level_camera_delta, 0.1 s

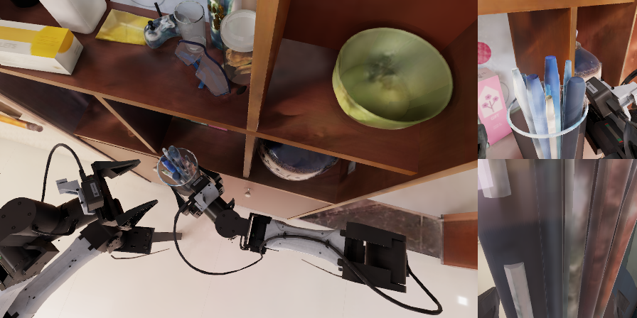R -133 608 136, -71 5 70, 70 2 71, 82. L -201 487 102, 87 8 48, 48 0 -88, 95. Camera 781, 0 95 30, 100 0 0

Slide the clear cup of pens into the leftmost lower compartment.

R507479498504489501483 L506503497499510505502
